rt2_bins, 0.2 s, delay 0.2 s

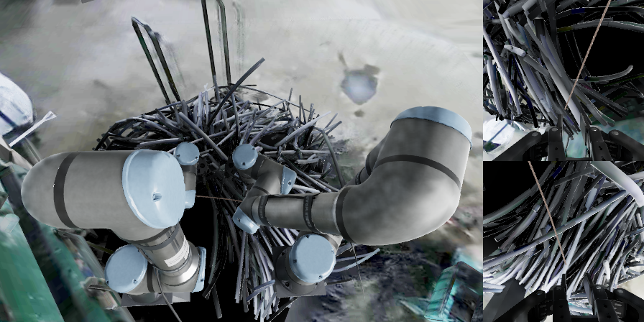R 310 -135 220, 11 -18 -98, 86 -47 19, 27. L 361 195 219, 19 33 -92, -96 -15 -25, 28. Camera -129 -45 1164, 52 -3 -86, -5 -100 1

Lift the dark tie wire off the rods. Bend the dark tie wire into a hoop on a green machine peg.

0 127 130 119 126 131 133 175 128 127 119 132 130 122 175
